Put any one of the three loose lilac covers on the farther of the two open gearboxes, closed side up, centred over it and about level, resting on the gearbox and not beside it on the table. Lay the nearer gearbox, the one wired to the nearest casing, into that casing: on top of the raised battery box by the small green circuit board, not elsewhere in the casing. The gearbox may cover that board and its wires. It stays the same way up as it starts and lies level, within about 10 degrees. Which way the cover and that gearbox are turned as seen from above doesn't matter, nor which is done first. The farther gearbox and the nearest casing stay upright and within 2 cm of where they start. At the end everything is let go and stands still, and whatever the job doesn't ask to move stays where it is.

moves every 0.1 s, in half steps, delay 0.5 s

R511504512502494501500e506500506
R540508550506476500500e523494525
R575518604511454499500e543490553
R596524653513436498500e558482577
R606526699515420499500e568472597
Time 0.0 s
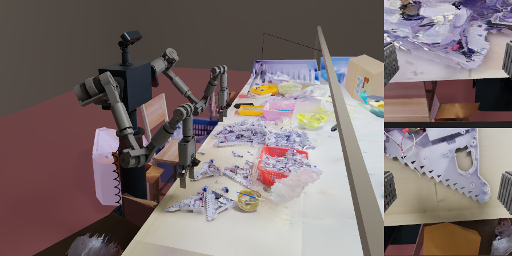C520 R495685583499600498463498407081e447655590 L550685791502600501465502406082e516664809

R599522732511412498500e572462611
R578518748508408496500e565452619
R553514753502404494500e557444623
R528512734496410492500e546442619
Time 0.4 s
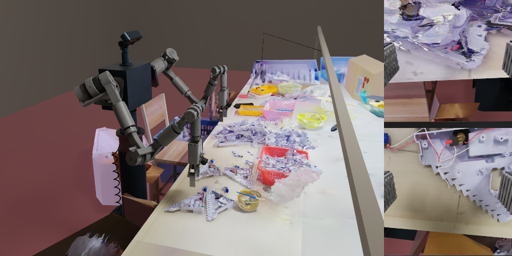C520 R505689598499600503486503401081e453654598 L550685791502600501465502406082e516664809

R510512702492420493500e533442608
R499510658490434492500e523446592
R494506610490450492500e513460568
R495502559493470496500e507474541
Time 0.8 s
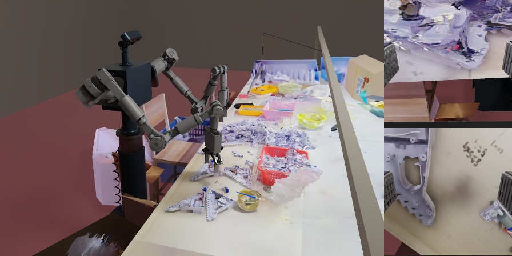C520 R524696647497600509551509415081e465647620 L550685791502600501465502406082e516664809

R499496521496490499500e503488516
R502496501
R503496499
R503496497
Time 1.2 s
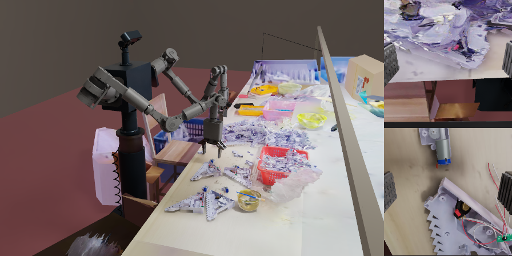C520 R526700687499600503589502454081e472637641 L550685791502600501465502406082e516664809

R503494497
R503494499
R503494497
R501494496
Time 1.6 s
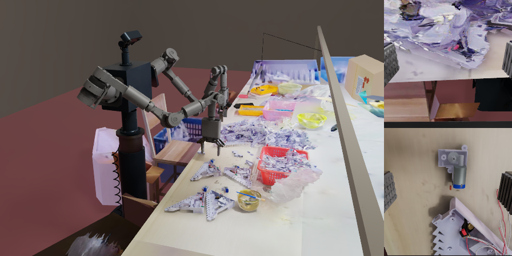C520 R525700692500600500593500462081e472634645 L550685791502600501465502406082e516664809

R501496496
R503496499
R503494499
R503494497
R503496497
R503496497
R503494497
R501494498
R501496498
R503498499
R503496497
R501496498
hold
hold
R503498499
R503498499
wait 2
R504502493500500500460
R506506489500500500460
R506508489500500500462
R506508489500500500481e510488478
R506506489e511486474
R509504486498500499507
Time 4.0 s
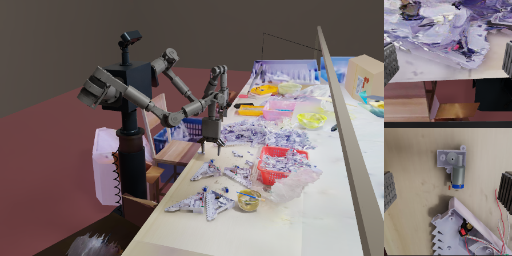C520 R526700691500600500593500462077e472634645 L550685791502600501465502406082e516664809

R504504493
R501506496
R501506498e507492485
R501506498e508488484
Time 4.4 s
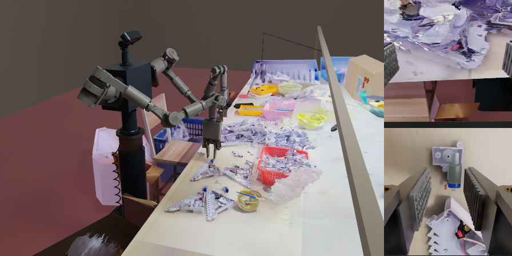C520 R526702690499600500593501462030e473633643 L550685791502600501465502406082e516664809

R504506495
R501506498
R500504500
R500504500
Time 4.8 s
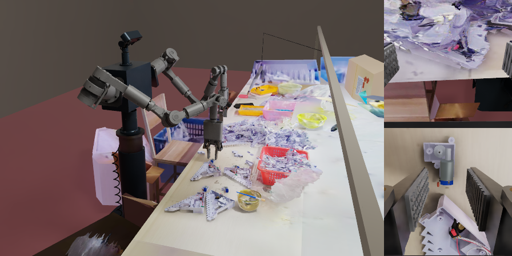C520 R527703689500600500593500462033e474632641 L550685791502600501465502406082e516664809

R500504500e506490487
R500504500e507486485
R501504496
R503504497
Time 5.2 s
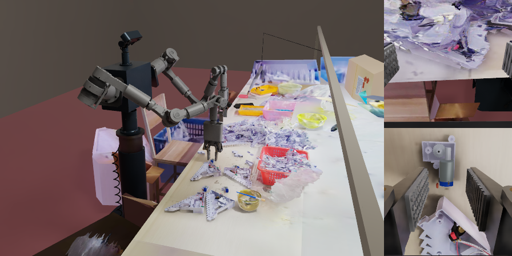C520 R528704688500600500593500462033e475631639 L550685791502600501465502406082e516664809

R501504498
R500504500
R500504500
R500504500e506490489
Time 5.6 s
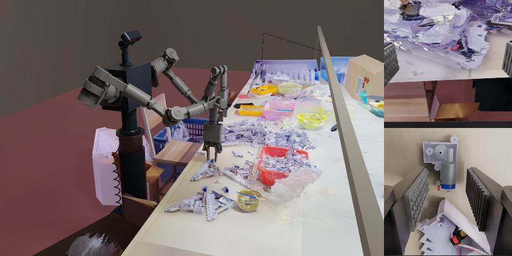C520 R527705688500600500593500462033e475630638 L550685791502600501465502406082e516664809

Re506488487
R504500495
hold
hold
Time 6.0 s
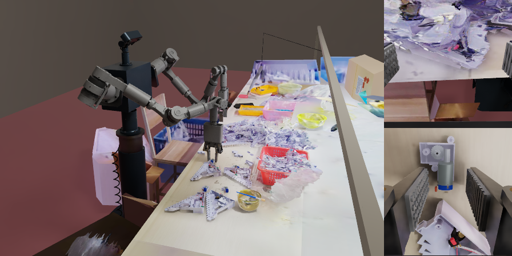C520 R528706688500600500593500462033e476629638 L550685791502600501465502406082e516664809

hold
R500498500500500500495
R500500500500500500495
R500500500500500500495
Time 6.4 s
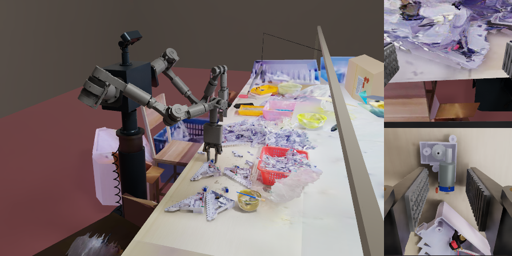C520 R527707688500600500593500462033e476628637 L550685791502600501465502406082e516664809

R500500500500500500492
R500500500500500500492
R500500500500500500492
R500500500500500500492
R500500500500500500492
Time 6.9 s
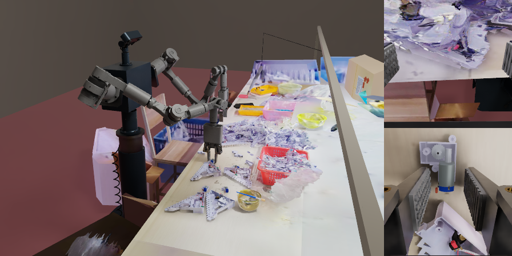C520 R528707688500600500593500462029e476628637 L550685791502600501465502406082e516664809

R500500500500500500493
R500500500500500500495
R500500500500500500495
R500500500500500500495
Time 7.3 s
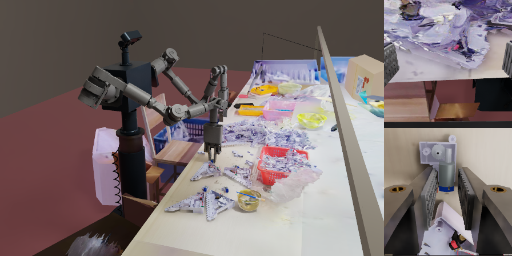C520 R528707688500600500593500462017e476628637 L550685791502600501465502406082e516664809

R500468500500500500506
R500438500
R506436475501484498500
R507450448501468498500
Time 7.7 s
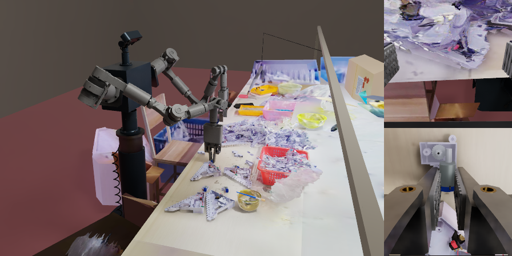C520 R528707688500600500593500462011e476628637 L550685791502600501465502406082e516664809

R507474460500482500500
R502494488
hold
hold
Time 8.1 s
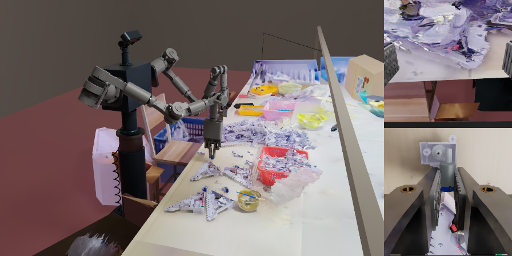C520 R527699688499600500594501465011e477625636 L550685791502600501465502406082e516664809

hold
hold
R504500495501494498500e501496492
R509502480499478497500e505484472
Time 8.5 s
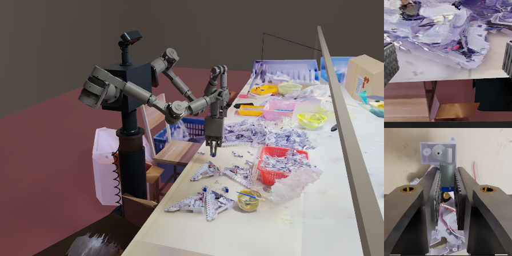C520 R528694681500600500597500475011e479623629 L550685791502600501465502406082e516664809

R513506456497462497500e509466448
R516506434497452497500e510452427
R514508414498450499500e507444416
R509506406497454501500e501440416
R503504410499462502500e496442425
R500502420499472502500e494450437
R500500445498484499500e495468460
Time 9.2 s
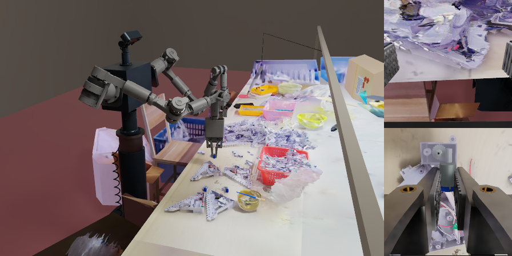C520 R530695677501600501600499496010e480619623 L550685791502600501465502406082e516664809

R501498477e499488485
R501498496
hold
hold
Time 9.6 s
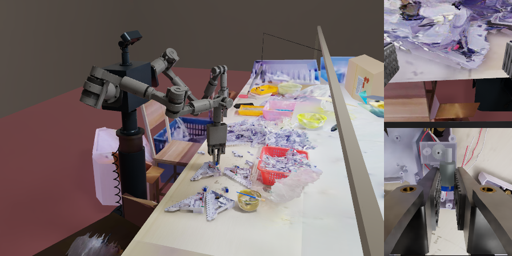C520 R531697659500600501596500529011e480608607 L550685791502600501465502406082e516664809

hold
R499504502
R499508502
R499510502499498502500
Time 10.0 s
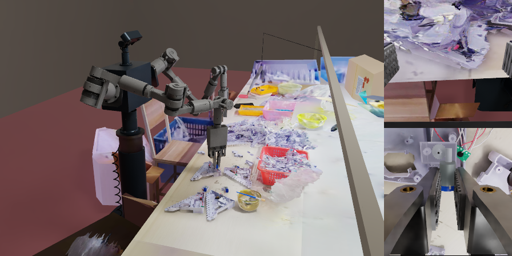C520 R531697654500600500594500534011e480604603 L550685791502600501465502406082e516664809

R501506503
R501506503
R500506500
R498506499
R500506500
R500506500
R500504500
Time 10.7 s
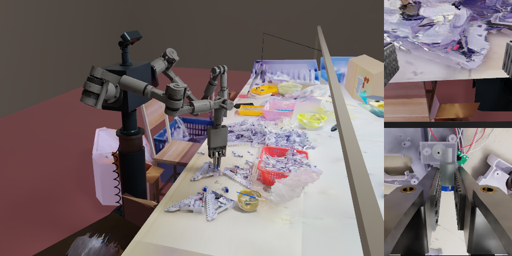C520 R531698654500600500594500535011e480605604 L550685791502600501465502406082e516664809

R500504500
R500506500
R499506502
R499506502
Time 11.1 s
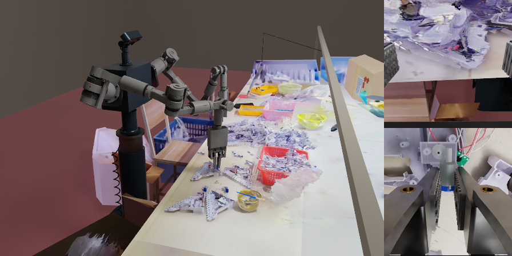C520 R531699655500600500594500534011e480605604 L550685791502600501465502406082e516664809

R500504500
R500504500
R500506500
R500506500
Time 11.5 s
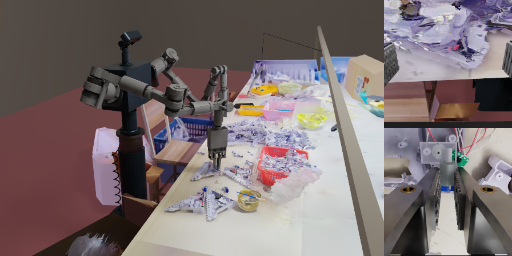C520 R531700655500600500594500534011e480606604 L550685791502600501465502406082e516664809

hold
hold
hold
hold
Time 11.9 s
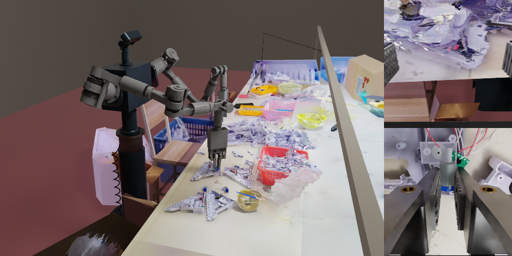C520 R531701655500600500594500534011e480606605 L550685791502600501465502406082e516664809

R500500500500500500540
R500498500500500500540
R500498500500500500540
R500500500500500500540
R500476500500500500532
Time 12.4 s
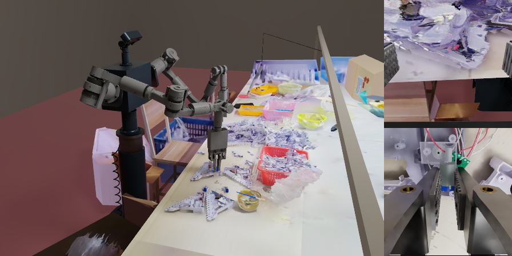C520 R531701655500600500594500534011e480607605 L550685791502600501465502406082e516664809

R500452500500500500522
R468438483500500500509
R436430464
R428430452
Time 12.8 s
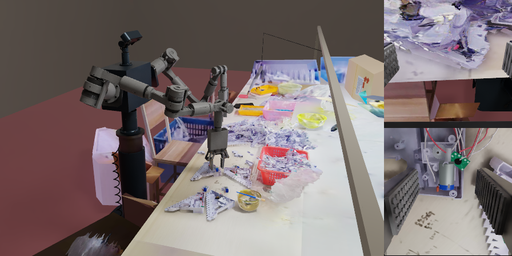C520 R531701655500600500594500534054e480606604 L550685791502600501465502406082e516664809

R427430454
R427428454
R430430457
R460460474
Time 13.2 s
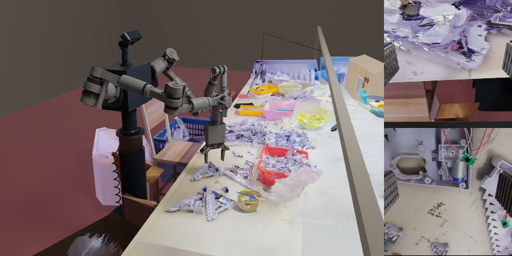C520 R526692653499600500594501535078e479601599 L550685791502600501465502406082e516664809

R491490490
R500500500
hold
hold
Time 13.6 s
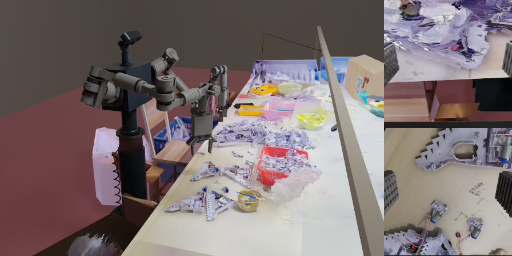C520 R509677644499600500594501535078e473593584 L550685791502600501465502406082e516664809

L503500491501504498500e500500500
L508502463498514493500e499500496
L512506426496526486500e498500493
L506510394497536484500e497500490
L491514366495548484500e497500484
L466522345493554483500e495500484
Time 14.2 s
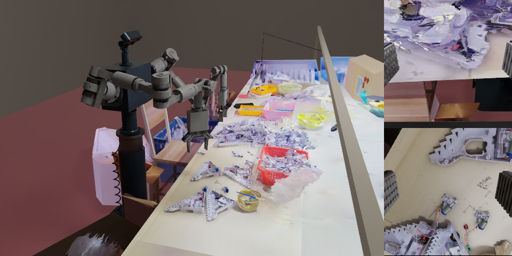C520 R506673642499600500594501535078e470589579 L550685791502600501465502406082e516664808

L435530336492558487500e493500483
L406538341490560492500e492502480
L386542362491556497500e491502482
L374546385493552502500e491502482
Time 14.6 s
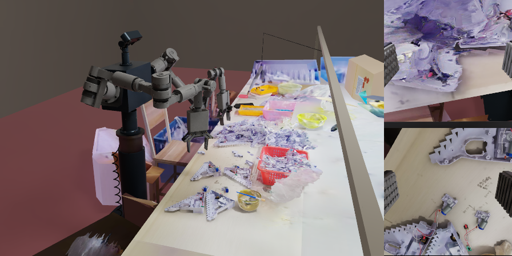C520 R506673642499600500594501535078e470589579 L552686768514599495442504419082e516663806

L380542413494544504500e493500483
L401534443496532505500e494500487
L438522471499518504500e496500492
L476508490500506500500e499500496
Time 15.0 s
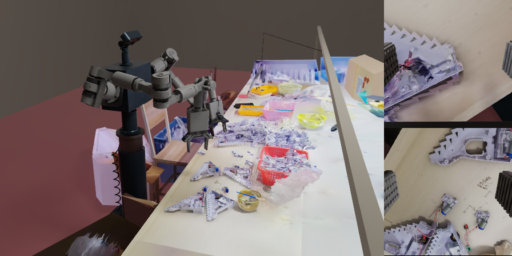C520 R506673642499600500594501535078e470589579 L538692738517597482416505446082e515663803

hold
hold
hold
hold
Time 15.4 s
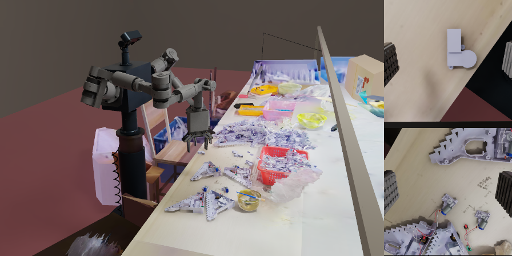C520 R506673642499600500594501535078e470589579 L515700721508596475404501472082e514664800

L499506502499498502471
L499512504499498502471
L499514504502498501477
L499512504
L499510504500498500507
L499510504
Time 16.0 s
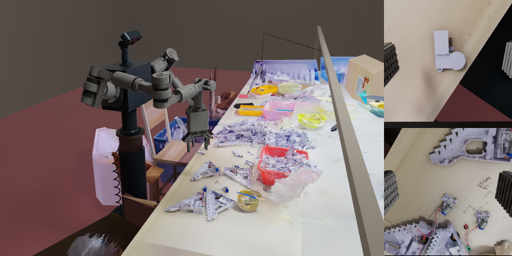C520 R506673642499600500594501535078e470589579 L513701720507596474404500473079e513664800

L499510502500498500500
L499506502
L499506502
L500506500
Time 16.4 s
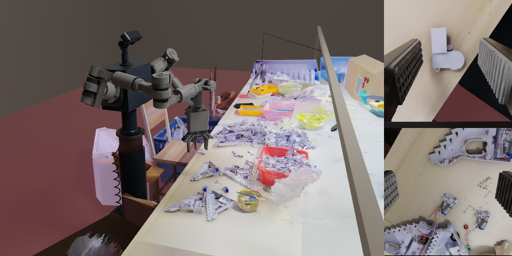C520 R506673642499600500594501535078e470589579 L513703721507596475404500472050e512665801

L500506500
L500506500
L499506502
L499506502e506496506
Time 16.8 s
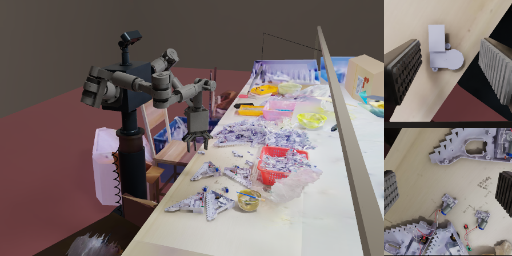C520 R506673642499600500594501535078e470589579 L512705721507596474404500471050e511665802

L500504500e508496507
L502504501
L500504500
L500506500
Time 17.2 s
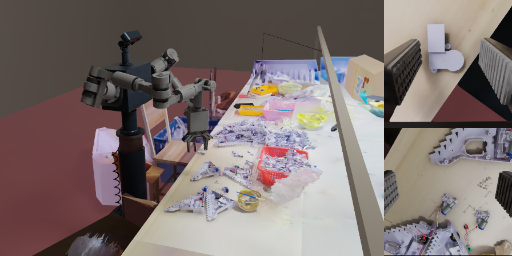C520 R506673642499600500594501535078e470589579 L512706721507596474404500471050e511666803

L500506500
L499504502
L499504502
L500506500
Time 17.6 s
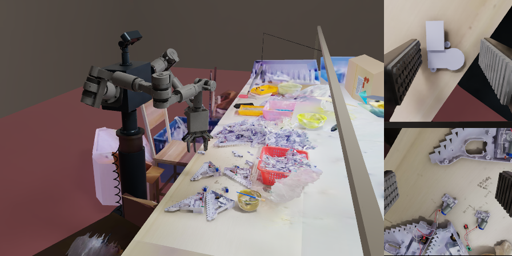C520 R506673642499600500594501535078e470589579 L512707721507596474404500471050e511666804

hold
hold
hold
hold
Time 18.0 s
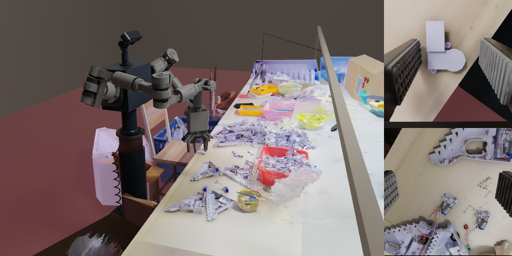C520 R506673642499600500594501535078e470589579 L512708721507596474404500471050e511666804

L504500501500500500495
L507500504500500500495
L505500504500500500495
L502500501500500500492
L500500500500500500492
L500500500500500500492
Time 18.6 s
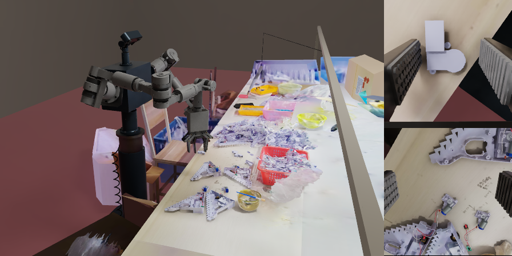C520 R506673642499600500594501535078e470589579 L512708721507596474404500471050e511666804

L500500500500500500492
L500500500500500500492
L500500500500500500492
L500500500500500500492
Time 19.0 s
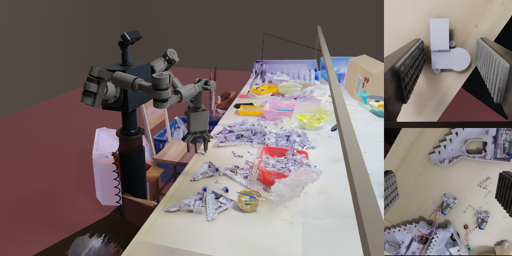C520 R506673642499600500594501535078e470589579 L513708722508596475404500471041e512666805

L500474500500500500495
L500448500500500500495
L525434469500484500506
L548430438498468499500
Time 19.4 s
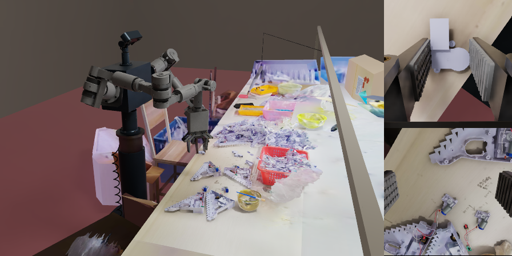C520 R506673642499600500594501535078e470589579 L513708722508596475404500471032e512665805

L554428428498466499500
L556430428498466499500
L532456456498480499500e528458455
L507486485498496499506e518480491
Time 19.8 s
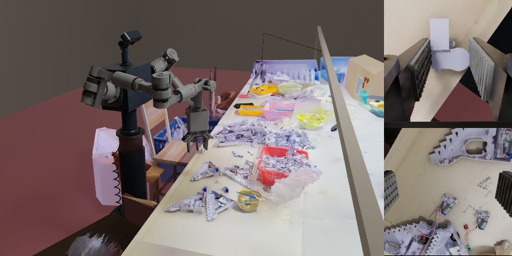C520 R506673642499600500594501535078e470589579 L514703722508597476405500468032e514663801

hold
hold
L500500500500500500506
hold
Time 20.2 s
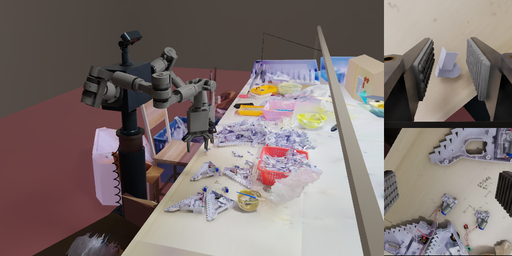C520 R506673642499600500594501535078e470589579 L524689708513597477416499446028e518655784

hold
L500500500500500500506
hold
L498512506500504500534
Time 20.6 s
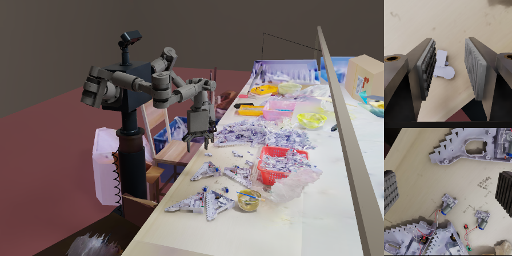C520 R506673642499600500594501535078e470589579 L525687707514596477416499446025e520653782

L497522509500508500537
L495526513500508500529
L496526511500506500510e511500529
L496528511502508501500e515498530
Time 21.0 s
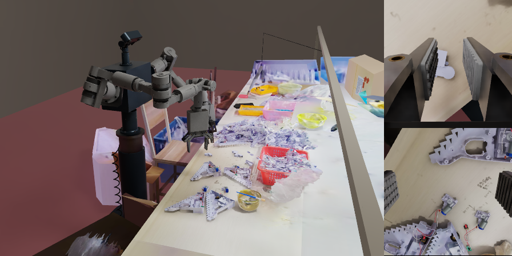C520 R506673642499600500594501535078e470589579 L525687707514596477416499446021e520653783

L499526515503508499500
L499518510
L497518509500506500500
L497520509500508500500
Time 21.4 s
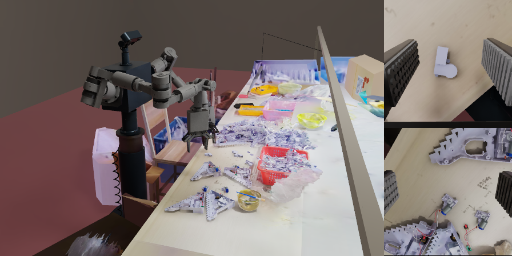C520 R506673642499600500594501535078e470589579 L524692709513596476414499450054e520655787

L497522509500506500500
L497520509500504500500
L497516509500504500500e504500518
L498514506500506500500e506498515
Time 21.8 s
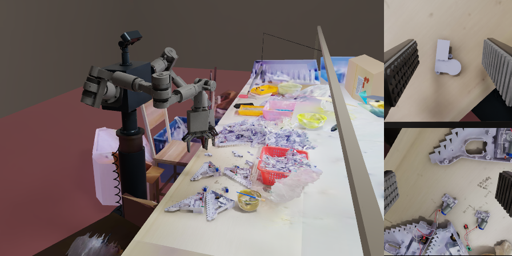C520 R506673642499600500594501535078e470589579 L524696711512596476411499454054e521655791

L500514506
L498512506500502500500
L498512506502504501500
L498510506
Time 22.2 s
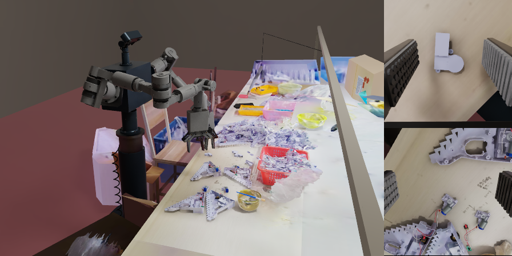C520 R506673642499600500594501535078e470589579 L523700713511596475409499458054e521657795

L499508504500502500500
L499508504
L501508503
L499508502
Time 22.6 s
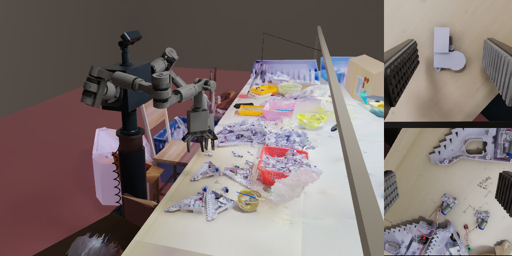C520 R506673642499600500594501535078e470589579 L523703714510596475408499461054e521657798

L500506500
L500504500
L500504500
L500506500
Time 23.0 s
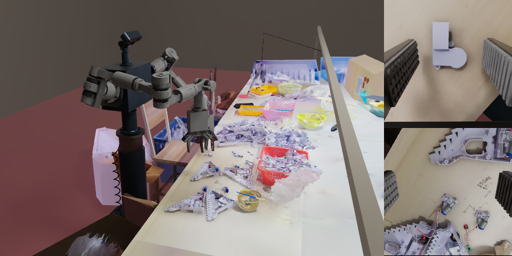C520 R506673642499600500594501535078e470589579 L522705714509596475407499462054e521658799

L500506500
L499506502
L500504500
L500504500
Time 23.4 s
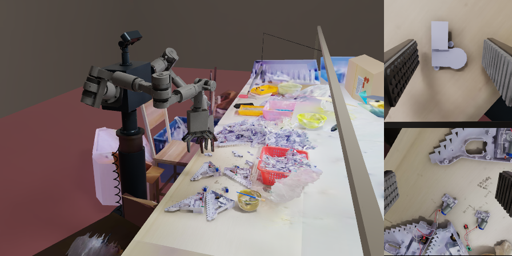C520 R506673642499600500594501535078e470589579 L522706714510596475407499462054e520658800

L500504500
L500506500
L500506500
L499504502
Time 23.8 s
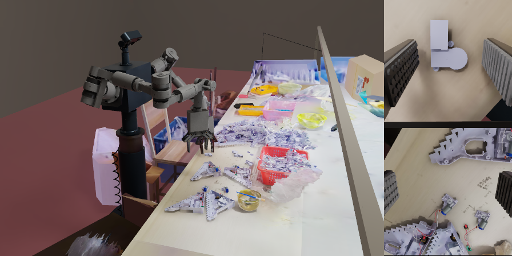C520 R506673642499600500594501535078e470589579 L522707714510596475407499462054e520659800

hold
hold
hold
hold
